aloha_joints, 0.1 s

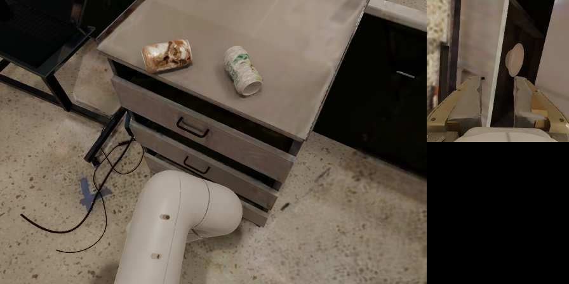R joints 16 74 42 106 -142 72 47, 592 97 247, 79 19 -58, 57 14 81, 39. Camera 279 -222 1330, 45 23 -86, 45 -89 0
[0.279, 1.297, 0.742, 1.850, -2.480, 1.263, 0.822, 0.24]

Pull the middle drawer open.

[0.266, 1.269, 0.755, 1.883, -2.468, 1.289, 0.822, 0.25]
